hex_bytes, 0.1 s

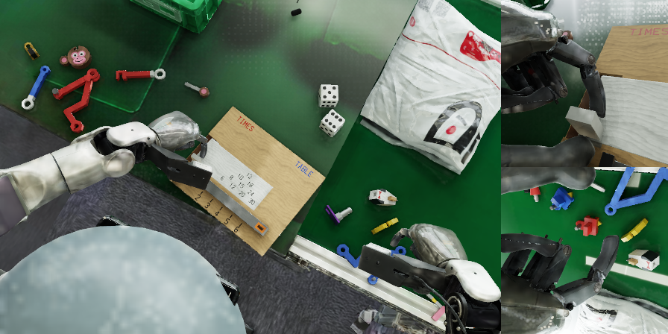R 276 1013 106, -27 95 -14, 7 17 98, 43, tips 95 93 104, 39 151 136, 15 103 70, -4 109 76, -20 104 68. L -118 1124 334, 26 93 -25, -65 -2 -76, 19, tips 92 -109 95, 40 -137 131, 15 -102 70, -3 -112 70, -17 -107 70. Camera 1157, 0 96 27, 100 0 0

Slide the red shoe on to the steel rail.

8008008008008008008AC8008008008008008008008008008008008008008008007EC7F67F98027F97F6B94800800800800800800800800800800800800800800800
